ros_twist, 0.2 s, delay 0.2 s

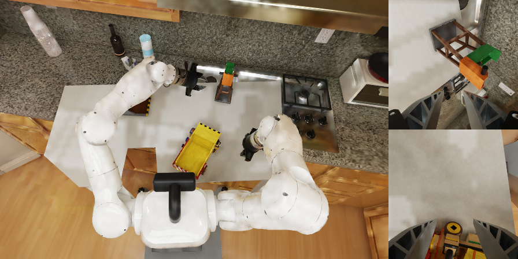R 290 -288 160, 19 17 -97, -94 32 -13, 49. L 581 -130 270, 32 -73 -60, 73 -22 65, 25. Camera -117 -39 1085, 48 -3 -88, -3 -100 2

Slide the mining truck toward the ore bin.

right_twist: {linear: {x: 0.041, y: 0.113, z: -0.032}, angular: {x: 0.20, y: 0.16, z: -0.30}}
right_gripper: {position: 0.050}
left_twist: {linear: {x: 0.089, y: -0.061, z: 0.046}, angular: {x: 0.00, y: -0.35, z: 0.17}}
left_gripper: {position: 0.026}
